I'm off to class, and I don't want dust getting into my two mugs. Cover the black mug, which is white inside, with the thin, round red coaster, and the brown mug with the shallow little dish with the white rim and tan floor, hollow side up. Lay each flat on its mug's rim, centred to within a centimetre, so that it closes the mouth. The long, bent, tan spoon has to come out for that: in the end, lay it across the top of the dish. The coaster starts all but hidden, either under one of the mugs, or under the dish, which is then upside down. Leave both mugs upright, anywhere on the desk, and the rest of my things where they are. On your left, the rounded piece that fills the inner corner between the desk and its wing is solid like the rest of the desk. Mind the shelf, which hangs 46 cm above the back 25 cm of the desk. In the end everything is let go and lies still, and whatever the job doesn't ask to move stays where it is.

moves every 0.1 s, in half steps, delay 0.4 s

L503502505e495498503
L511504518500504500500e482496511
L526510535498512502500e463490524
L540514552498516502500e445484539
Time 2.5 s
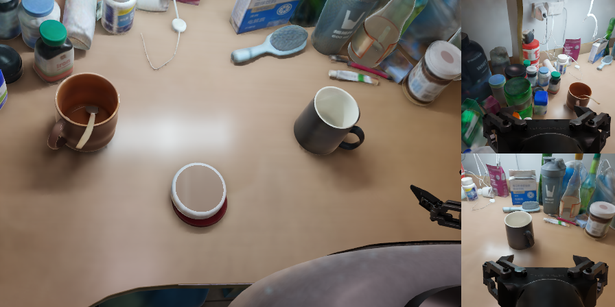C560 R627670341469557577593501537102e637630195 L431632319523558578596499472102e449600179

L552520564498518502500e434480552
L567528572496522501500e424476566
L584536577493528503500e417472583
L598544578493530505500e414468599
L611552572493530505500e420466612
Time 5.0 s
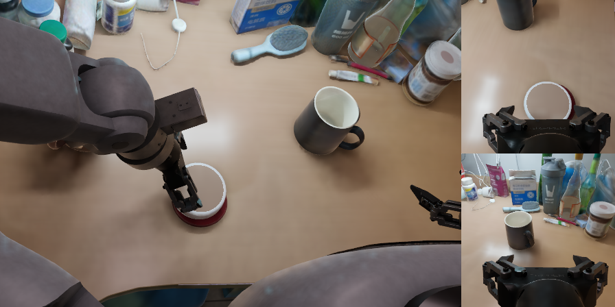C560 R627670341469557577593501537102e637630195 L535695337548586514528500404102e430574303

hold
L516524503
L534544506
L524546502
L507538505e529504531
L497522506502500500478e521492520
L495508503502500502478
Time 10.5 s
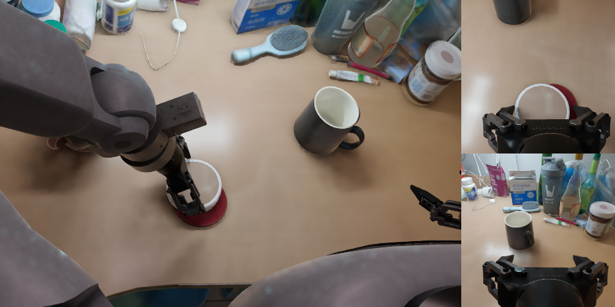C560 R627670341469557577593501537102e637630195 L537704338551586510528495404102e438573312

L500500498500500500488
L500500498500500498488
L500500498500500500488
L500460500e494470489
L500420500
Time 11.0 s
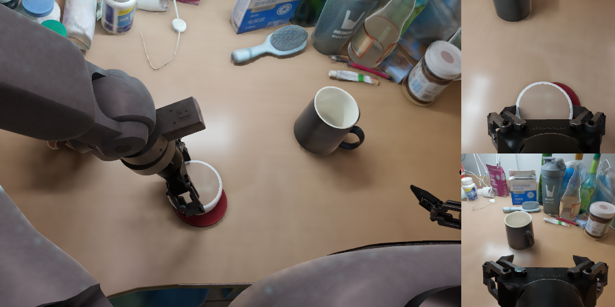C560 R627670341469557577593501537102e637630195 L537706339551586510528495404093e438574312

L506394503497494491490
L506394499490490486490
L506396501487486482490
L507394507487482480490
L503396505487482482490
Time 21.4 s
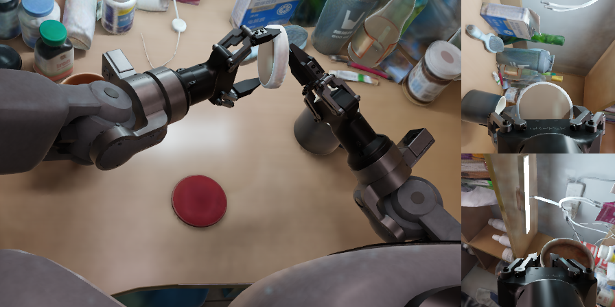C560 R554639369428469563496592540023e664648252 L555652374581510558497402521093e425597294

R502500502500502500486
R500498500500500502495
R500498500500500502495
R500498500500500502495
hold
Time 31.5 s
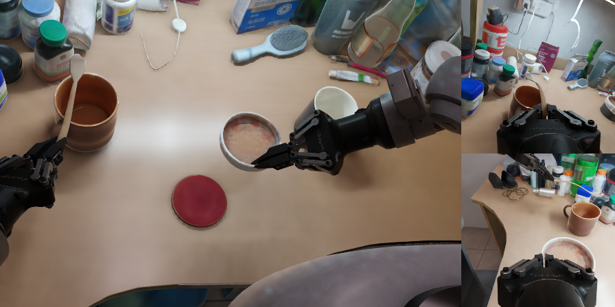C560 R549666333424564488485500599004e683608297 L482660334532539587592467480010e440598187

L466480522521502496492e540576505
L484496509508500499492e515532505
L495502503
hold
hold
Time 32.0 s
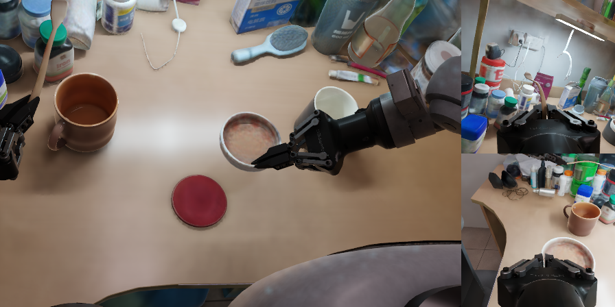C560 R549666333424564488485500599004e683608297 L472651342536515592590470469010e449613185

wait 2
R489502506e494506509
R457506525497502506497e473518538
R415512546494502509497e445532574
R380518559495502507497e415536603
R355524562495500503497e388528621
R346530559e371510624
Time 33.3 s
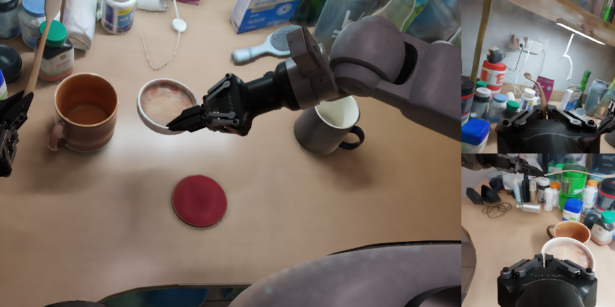C560 R510672349421560487486503599004e655615326 L472652342536515592590470469010e450616185

R497504506
R504502503
hold
hold
hold
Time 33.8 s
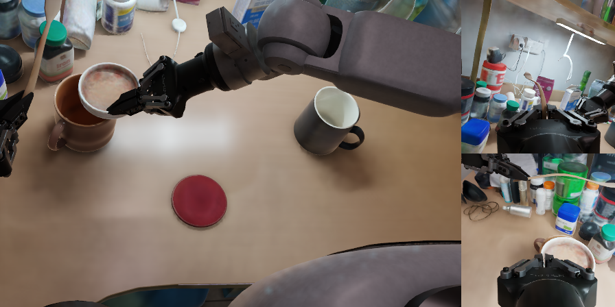C560 R495675353424564488485500599004e637612338 L472652342536515592590470469010e450616185

R484504497
R470504497
R470504495
R477506494
R480506497e482484513
R479504494e481478515
R484504499
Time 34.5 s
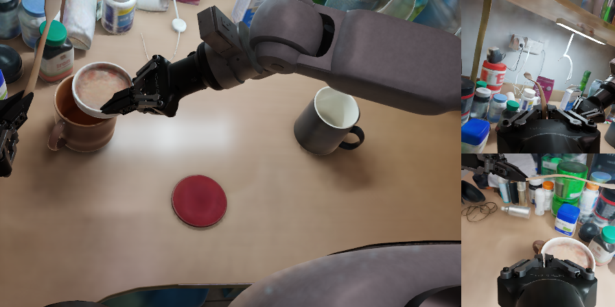C560 R492676353424564488484500599004e634612339 L472652342536515592590470469010e450616185

R486504502
R492502499
R494506499
R496510499e495486507
R496514497e493486507
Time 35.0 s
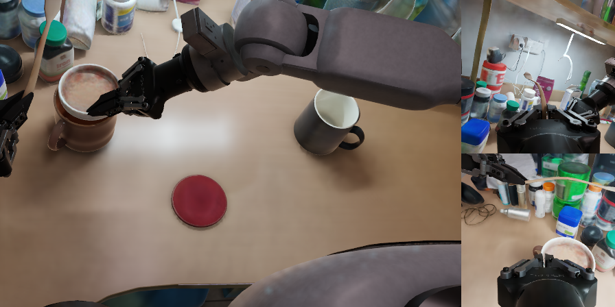C560 R487677352425565488485500599004e630610341 L472652342536515592590470469010e450616185

R500508500
hold
hold
hold
R500504500
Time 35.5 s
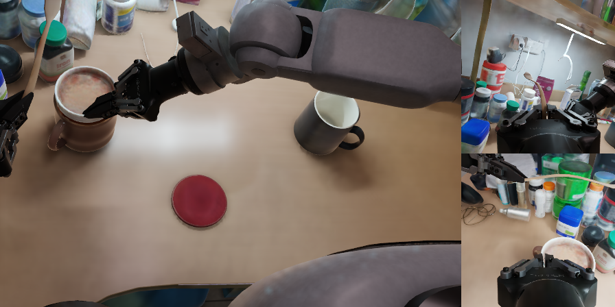C560 R487678352424564488485500599004e629609342 L472652342536515592590470469010e450616185

R500506500
R500506500500500500517
R500506500500500500517
R500504498500500500514
R500502498500500500505
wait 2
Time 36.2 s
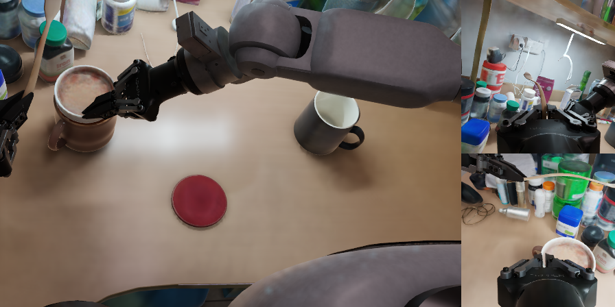C560 R487679352424564488485500599016e629608342 L472652342536515592590470469010e450616185

hold
R500476498
R500450500
R537428508502500502540e542444503
R575422515502500502540e574430494
R600430521502500498540
R597428517500500498540
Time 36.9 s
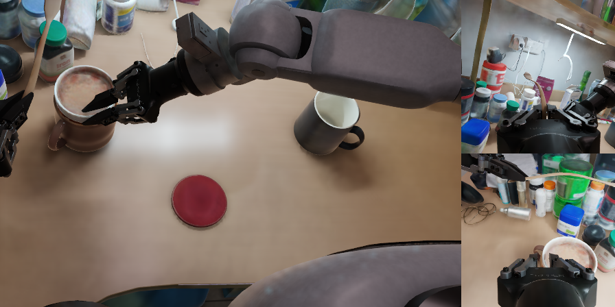C560 R487676352425565488485501599020e632606341 L472652342536515592590470469010e450616185

R593426516500500500540
R592424518502500502529
R555452511502502500514e547458476
R517480507e515476493
R499498496
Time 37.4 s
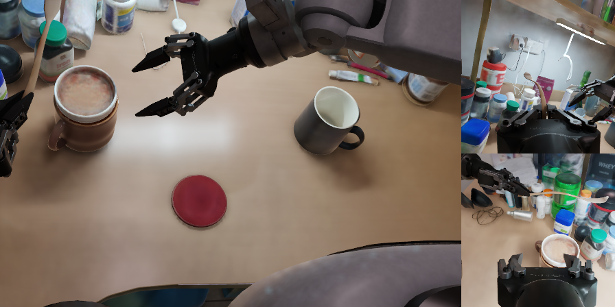C560 R511656355425564487484501599093e648592338 L472652342536515592590470469010e450616185

hold
hold
hold
L502514500e506510501
L510552502498496500492e524536504
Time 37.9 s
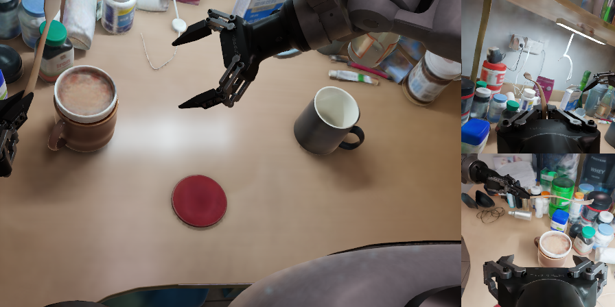C560 R515652357424565489485500599102e655587334 L472652342536515592590470469010e452618185

L530594503e545564508
L558614506e556578516
L574604509501502496492e553574521
L561568509e538552517
L528530505e517522509
L504506501
hold
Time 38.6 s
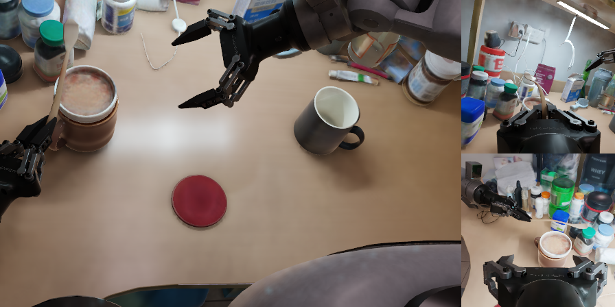C560 R515652357424565489485500599102e655587334 L484674344536515592591470470010e459629187

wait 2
L500506500
L500514500
L500518500
L500518498
L500512498500502500522
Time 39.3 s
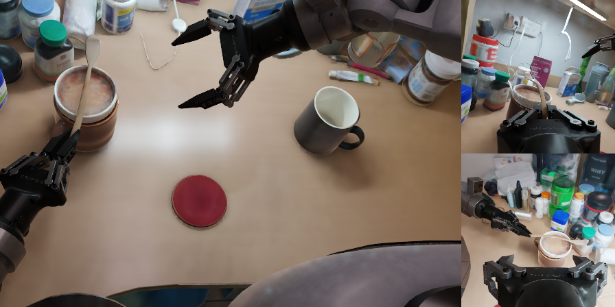C560 R515652357424565489485500599102e655587334 L485676344536515592590470470010e462633189

L502506500500502500522
L502502500500500500518
L502500500500500500505
hold
hold
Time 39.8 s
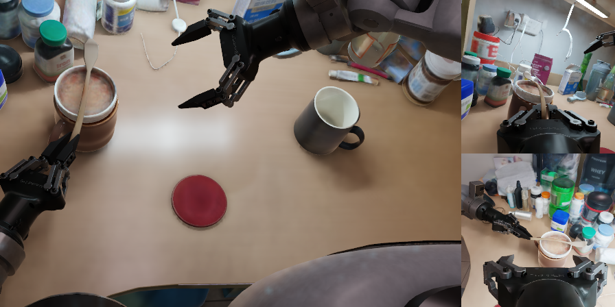C560 R515652357424565489485500599102e655587334 L485679344536515592590470469027e462634189

hold
L502470500
L502440500
L490422498500500500530
L480424497500500500530
L474428498502500502522
L474430498502502502506
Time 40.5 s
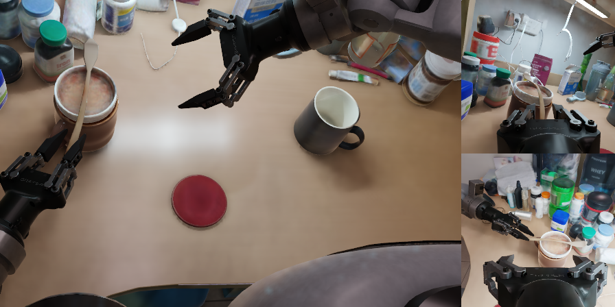C560 R515652357424565489485500599102e655587334 L485674344536515592590469470030e462632189

L484458497
L496484499
hold
hold
hold
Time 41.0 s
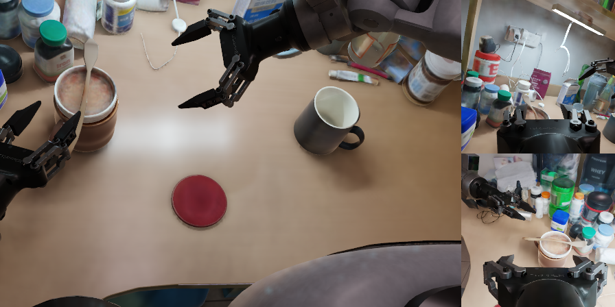C560 R515652357424565489485500599102e656588334 L480658344536515592590470469060e459627186

R514532498e510516492
R547614488502502500500e531552471
R593708455e557590443
R621752399494502497500e569600419
R615722362490500496500e563582416
R580642380492498499500e543552438
R533556439e519520471
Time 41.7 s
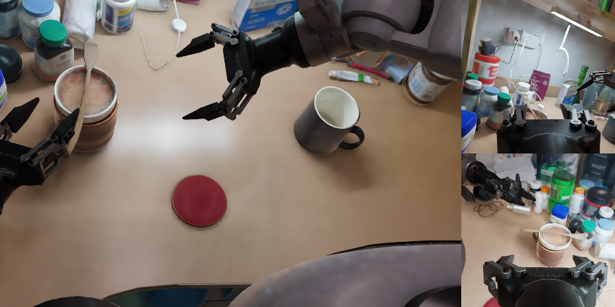C560 R523671355424564491485496599102e660594330 L480658344537515592590470469060e459626185

R506508487
hold
hold
hold
hold
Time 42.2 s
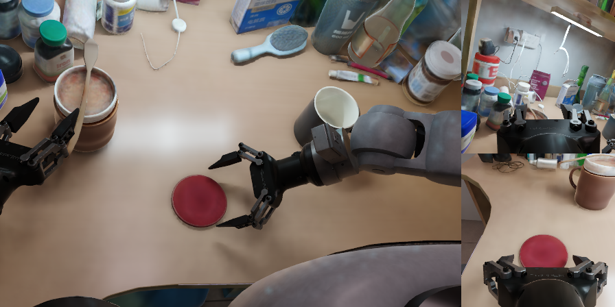C560 R540703334424564488484500599102e669608318 L480658344537515592590470469060e459626185

R491508503
R484516501
R482520497
R488518498
R490514498
R492512499
R496514497
R500516498
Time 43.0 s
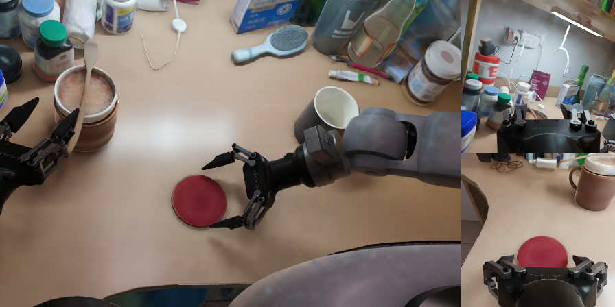C560 R537705334424564488485500599102e667610319 L480658344537515592590470469060e459626185

R502518498
R501514496
R501508496498500500482
R503506496498500500482
R504508499498500498486
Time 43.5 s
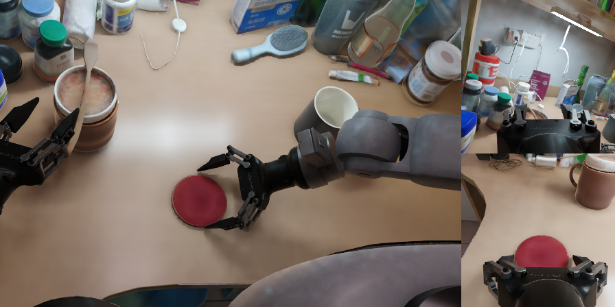C560 R536708335424564489485499599102e666611319 L480658344537515592590470469060e459626185

R504508499500500498491
R504508499500500498491
R504508499500500498490
R504508499
R504508499
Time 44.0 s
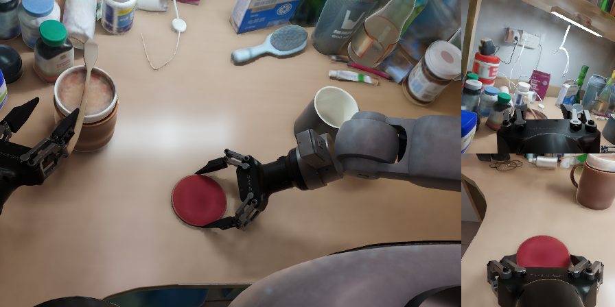C560 R535707334424563488484500599095e666610319 L480658344537515592590470469060e459626185

R504508499
R504508499
R504508499
R504508499
R504508499
R504508499
R504470501
R502430500
R505402507
R512398512
R532410524
R543416532
R550422539
R550422539
R528452525
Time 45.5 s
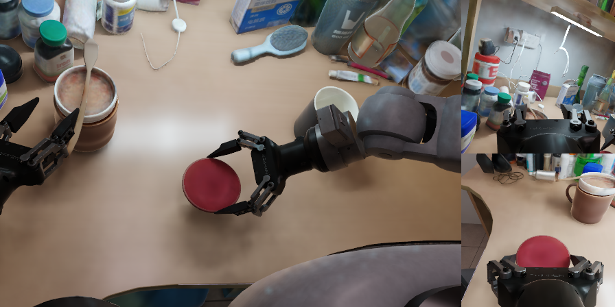C560 R539688336424564487484500599095e672602316 L480658344537515592590470469060e459626185

R508484512
hold
hold
hold
R508502512498502500490e503504496
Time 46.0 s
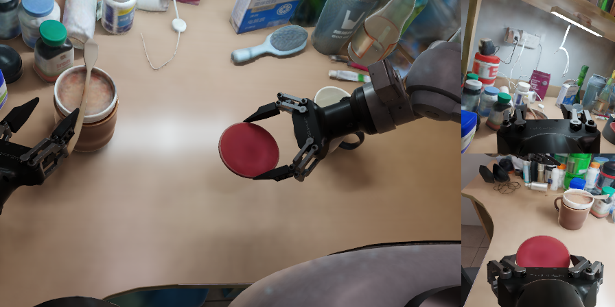C560 R548674343424564488484499599095e679594310 L480658344537515592590470469060e459626185

R531504544500508502490e509514483
R568508591501514504490e518524469
R611516621501520504490e522530455
R650522631500524500490e525530448
R677528618498524498490e524526443
R678528596501522496490e521518447
R659526566499518494490e518510456
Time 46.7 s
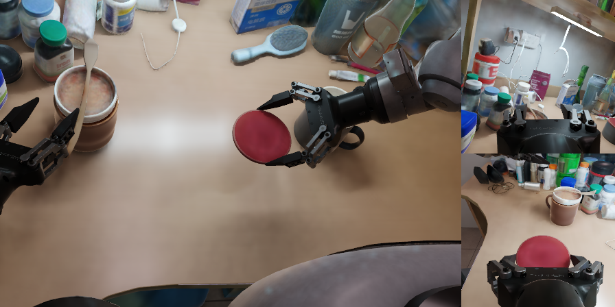C560 R563675359422562494492500600095e682598304 L480658344537515592590470469060e459626185

R605516536499512496490e511506471
R546506516500506498490e504502487
R512502502
hold
hold
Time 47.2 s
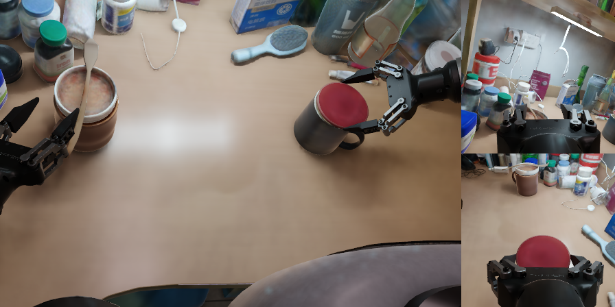C560 R597680376423564504506500600094e685602295 L480658344537515592590470469060e459626185

hold
R482502499
R464504500
R460510499
R470516497
R486514498498500500514
R494506497498500500508
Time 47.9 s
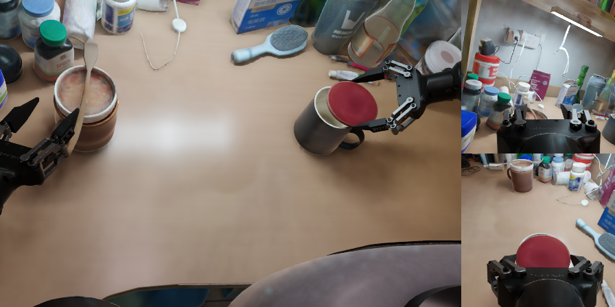C560 R595680376424565505507500600094e686602294 L480658344537515592590470469060e459626185

R498502500500500500507
hold
hold
hold
hold
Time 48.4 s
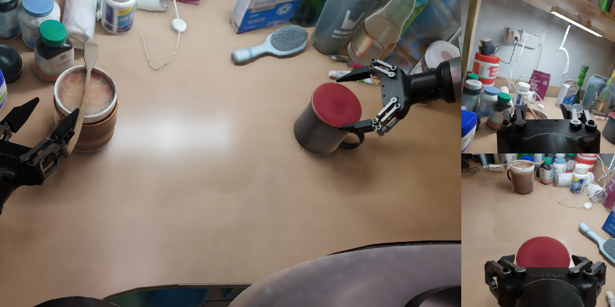C560 R591682376423564505506500600101e685604296 L480658344537515592590470469060e459626185

R500478498
R500452498
R515420505
R529406509
R539402511
R539402509
R523438508
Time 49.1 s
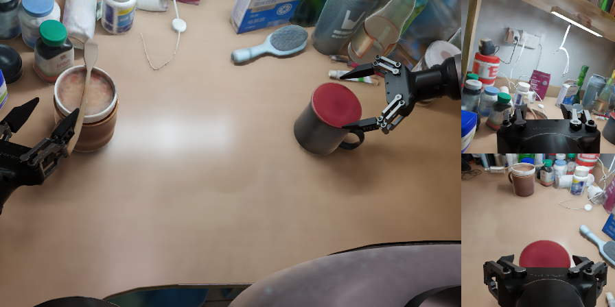C560 R593672375424564504506501600101e686601294 L480658344537515592590470469060e459626185

R507476507
hold
hold
hold
hold
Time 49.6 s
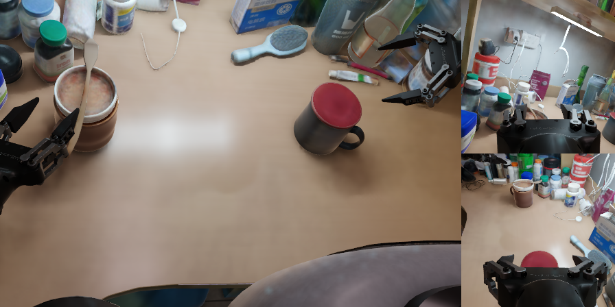C560 R599658377424564505506500600101e688596291 L480658344537515592590470469060e459626185

hold
hold
hold
hold
hold
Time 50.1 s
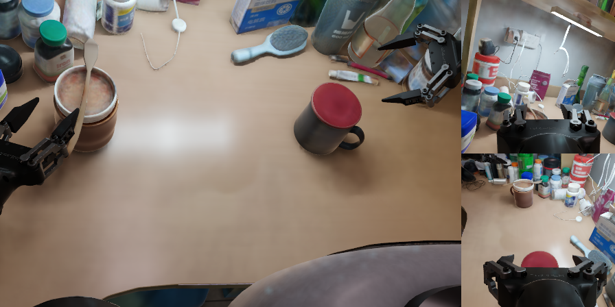C560 R599658377424564505506500600101e688596291 L480658344537515592590470469060e459626185

hold
hold
hold
hold
hold
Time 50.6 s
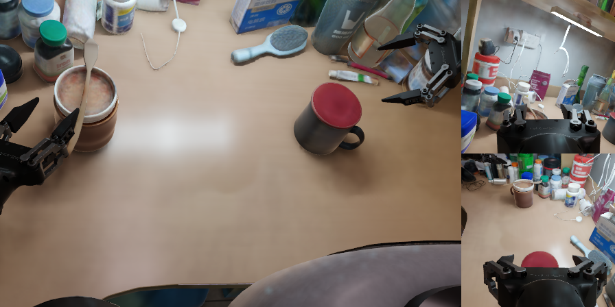C560 R599658377424564505506500600101e688596291 L480658344537515592590470469060e459626185

done
